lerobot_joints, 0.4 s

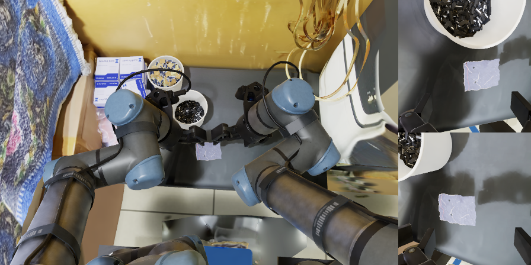R joints -53 -98 -138 -23 109 31, 364 -14 76, -5 37 -93, 11 -92 -38, 87. L joints -72 -85 -145 -44 69 11, 351 100 76, 4 -37 -93, 11 -92 37, 88. Camera 74 31 1014, 32 4 -95, 6 -100 -2
{"right_j1.pos": -53.5, "right_j2.pos": -97.7, "right_j3.pos": -138.4, "right_j4.pos": -22.5, "right_j5.pos": 109.2, "right_j6.pos": 30.7, "right_grip.pos": 99, "left_j1.pos": -72.4, "left_j2.pos": -84.8, "left_j3.pos": -145.0, "left_j4.pos": -44.2, "left_j5.pos": 68.7, "left_j6.pos": 10.8, "left_grip.pos": 100}

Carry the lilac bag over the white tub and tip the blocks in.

{"right_j1.pos": -53.7, "right_j2.pos": -96.4, "right_j3.pos": -138.0, "right_j4.pos": -24.3, "right_j5.pos": 109.2, "right_j6.pos": 30.5, "right_grip.pos": 100, "left_j1.pos": -71.9, "left_j2.pos": -83.5, "left_j3.pos": -144.5, "left_j4.pos": -46.3, "left_j5.pos": 68.8, "left_j6.pos": 11.4, "left_grip.pos": 100}
